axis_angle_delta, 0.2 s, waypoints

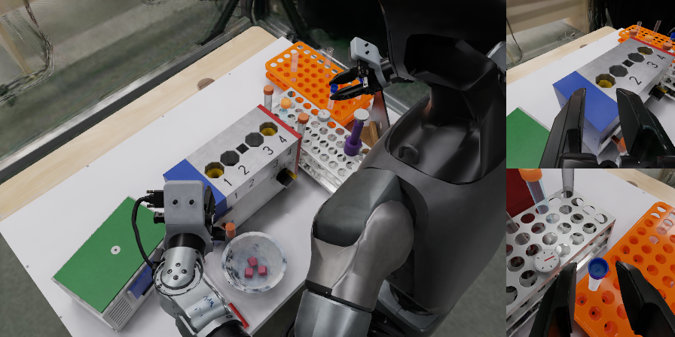R 287 -203 104, 60 57 -56, 69 -73 -1, 33. L 228 189 207, 69 -65 -31, -69 -73 0, 27. Camera -75 345 773, 41 -36 -84, -66 -75 0

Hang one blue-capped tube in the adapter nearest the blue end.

right position: 0.0 0.0 0.1; rotation: -0.58 -0.23 -0.78 0.3; gripper: 3.4
left position: 0.0 0.1 0.2; rotation: -0.54 0.66 0.52 0.7; gripper: 2.6
